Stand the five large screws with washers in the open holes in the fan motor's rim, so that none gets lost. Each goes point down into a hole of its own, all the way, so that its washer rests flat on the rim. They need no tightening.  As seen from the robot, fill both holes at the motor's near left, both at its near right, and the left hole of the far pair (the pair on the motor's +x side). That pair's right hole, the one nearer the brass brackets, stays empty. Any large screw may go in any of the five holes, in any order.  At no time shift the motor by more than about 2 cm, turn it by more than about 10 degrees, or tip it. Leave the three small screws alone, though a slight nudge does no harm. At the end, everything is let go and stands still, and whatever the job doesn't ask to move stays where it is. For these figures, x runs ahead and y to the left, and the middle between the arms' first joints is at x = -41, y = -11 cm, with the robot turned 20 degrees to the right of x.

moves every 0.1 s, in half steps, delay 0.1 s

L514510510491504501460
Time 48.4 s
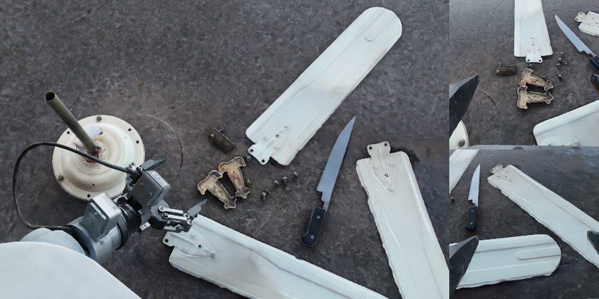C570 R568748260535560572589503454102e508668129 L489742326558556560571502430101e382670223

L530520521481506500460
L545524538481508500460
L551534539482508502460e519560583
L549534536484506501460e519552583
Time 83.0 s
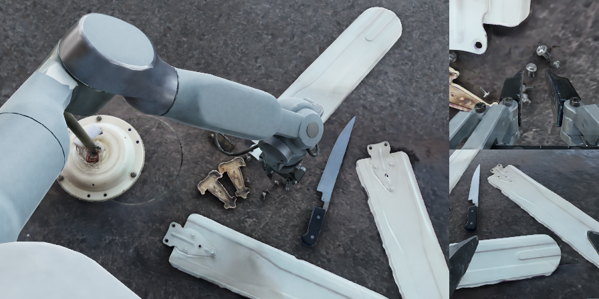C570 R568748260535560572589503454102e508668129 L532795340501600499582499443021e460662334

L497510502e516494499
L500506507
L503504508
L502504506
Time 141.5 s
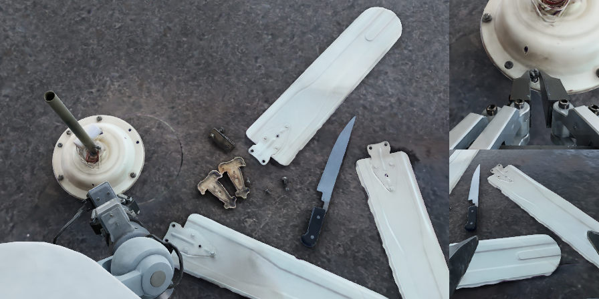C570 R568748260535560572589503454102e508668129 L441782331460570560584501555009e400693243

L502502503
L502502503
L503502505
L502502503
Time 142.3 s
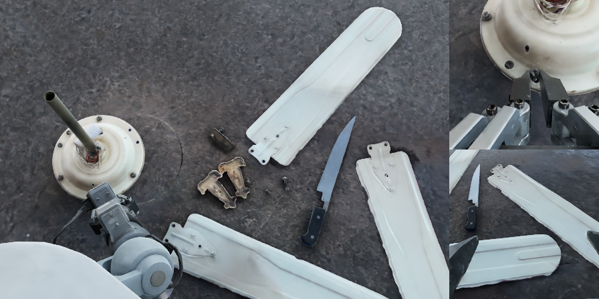C570 R568748260535560572589503454102e508668129 L440783331460569560584501555009e400693243

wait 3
L502498499
L500494500
L500488500
L501482502
L497472502
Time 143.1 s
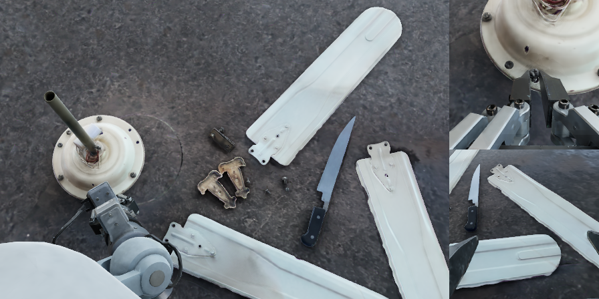C570 R568748260535560572589503454102e508668129 L441782331461570560584500555009e399693243

L493462504
L496476505
L500496504e510502486
L502504503e515506486
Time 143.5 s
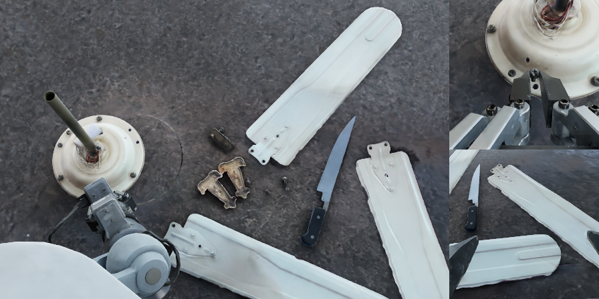C570 R568748260535560572589503454102e508668129 L440778331461570560584500555009e398692243

L500506500
hold
hold
hold
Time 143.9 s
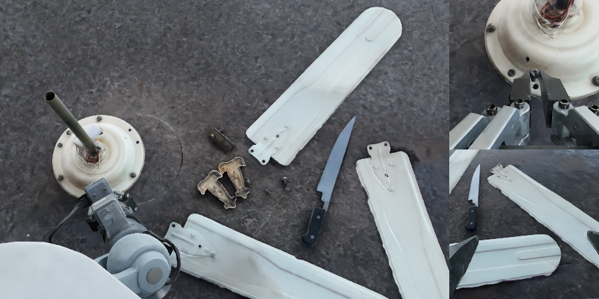C570 R568748260535560572589503454102e508668129 L440779331460570560584501555009e399692241

hold
L506504501
L509510499
L508510497
L506512498
L504512500
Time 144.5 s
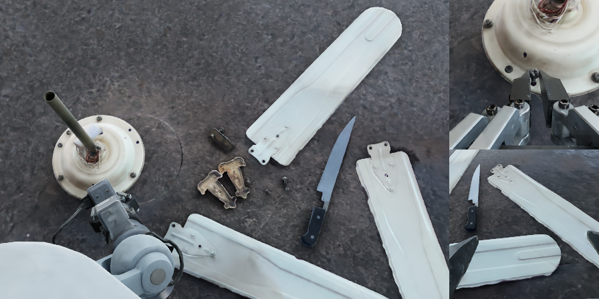C570 R568748260535560572589503454102e508668129 L441780331460570560584501555009e401693241

L502508499
L502506499
L502506499
L503506501
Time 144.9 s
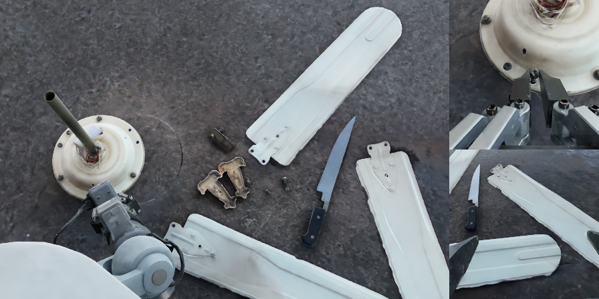C570 R568748260535560572589503454102e508668129 L441782331460570560584501555009e401693241

L503504501
L503504501
L502504499
L502504499
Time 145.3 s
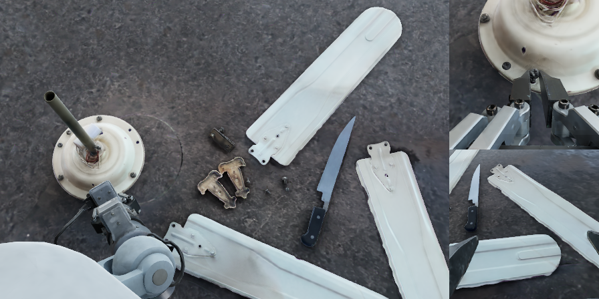C570 R568748260535560572589503454102e508668129 L441783331460569560584501555009e402694241

L503504501
L503504501
L503504501
L502504499e496502512
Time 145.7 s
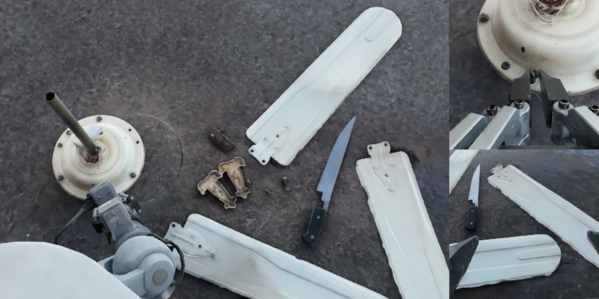C570 R568748260535560572589503454102e508668129 L441783332460569560584501555009e402694242

L502504499e496500512
L500504500
L500500500
hold
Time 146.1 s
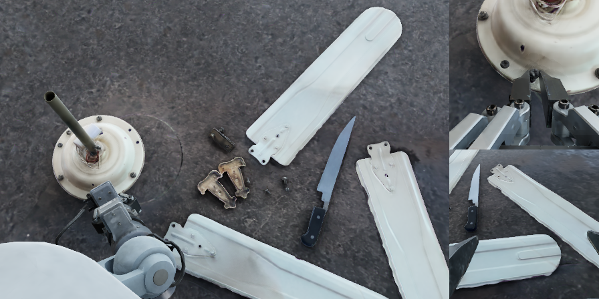C570 R568748260535560572589503454102e508668129 L441783332460569560584500555009e401694243

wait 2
L500502500
L499504498
L499504498
L499506498
L501506497
L500500500
hold
L500498500
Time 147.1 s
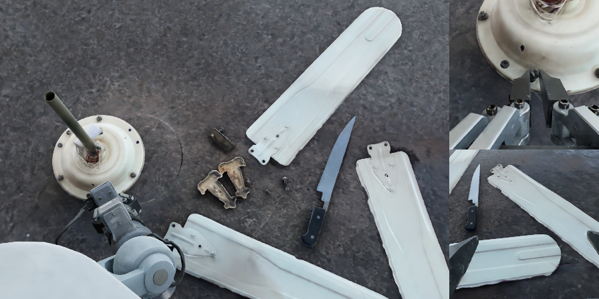C570 R568748260535560572589503454102e508668129 L441783332460569560584500555009e401694243

hold
L500496500
L499492498
L499488498
L499484498
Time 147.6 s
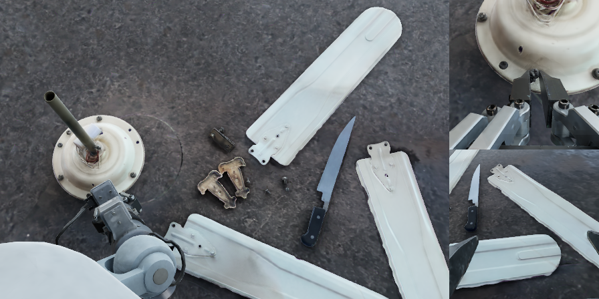C570 R568748260535560572589503454102e508668129 L442783332461570560584500555009e401694243

L491474496
L483464496
L487480499
L498498501
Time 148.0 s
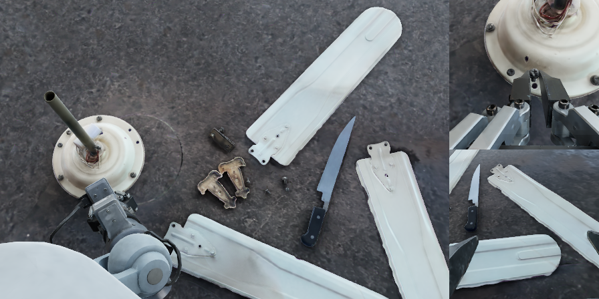C570 R568748260535560572589503454102e508668129 L440778331461570560584500555009e399692242

L501506502e511504488
L501506502e511504488
hold
hold
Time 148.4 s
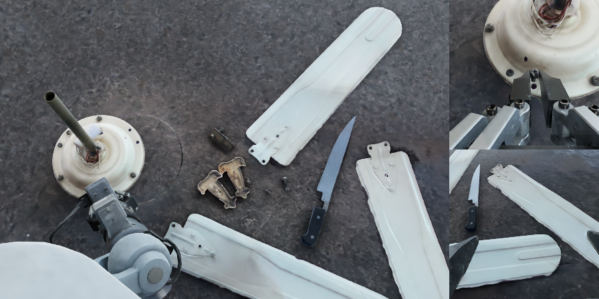C570 R568748260535560572589503454102e508668129 L440778331461570560584500555009e399692241

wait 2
L503506498
L505510497
L505510497
L506510498
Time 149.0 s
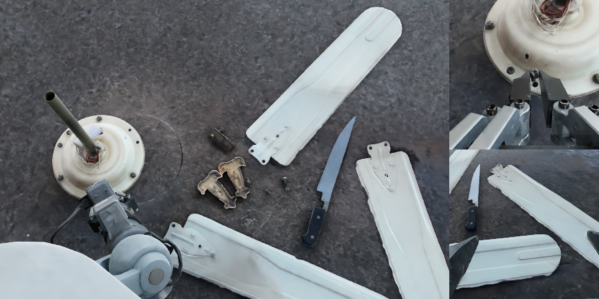C570 R568748260535560572589503454102e508668129 L441780331460570560584501555009e400693241

L504512500
L503510501
L502506499
L504506500
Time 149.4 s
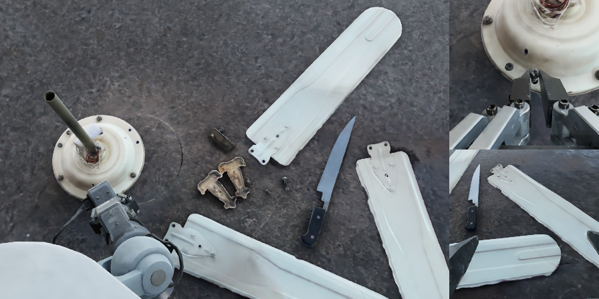C570 R568748260535560572589503454102e508668129 L441782331460569560584501555009e401693241

L503506501
L503504501
L503504501
L503504501
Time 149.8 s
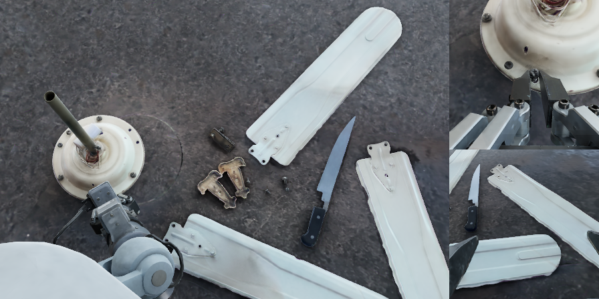C570 R568748260535560572589503454102e508668129 L441783331460569560584501555009e401693241

L503504501
Le496500512
L503504501e496500512
L499502503
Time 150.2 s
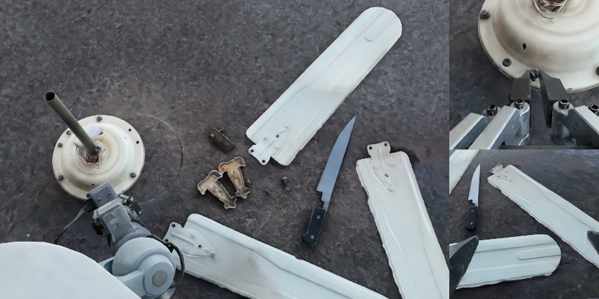C570 R568748260535560572589503454102e508668129 L441783331461570560584500555009e401694242

L498504501
hold
L501504502
L501504502
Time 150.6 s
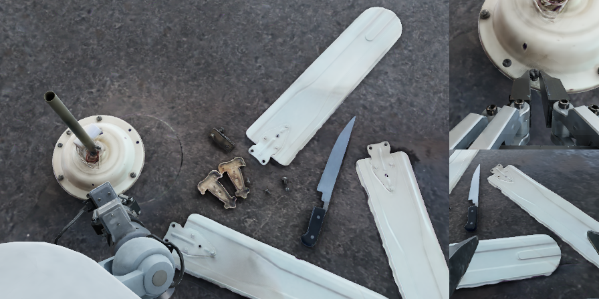C570 R568748260535560572589503454102e508668129 L441784331460570560584500555009e401694242

L502506499
L502508499
L502506499
hold
